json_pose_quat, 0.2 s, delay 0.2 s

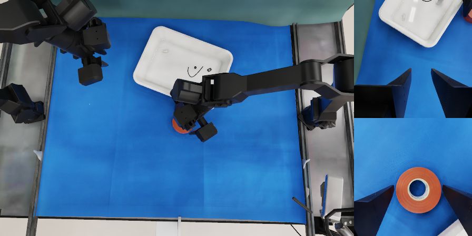R -19 -35 23, -24 36 -90, 83 55 1, 86. L 139 211 143, 8 -37 -93, -98 -20 -1, 34. Camera -162 10 791, 20 -3 -98, 1 -100 3
{"right": {"position": [-0.019, -0.035, 0.023], "rotation": [0.194, -0.460, -0.860, -0.107], "gripper": 0.086}, "left": {"position": [0.139, 0.211, 0.143], "rotation": [0.119, 0.761, -0.620, 0.152], "gripper": 0.034}}

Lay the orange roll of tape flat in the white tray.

{"right": {"position": [-0.019, -0.036, 0.018], "rotation": [0.195, -0.461, -0.859, -0.105], "gripper": 0.069}, "left": {"gripper": 0.033}}
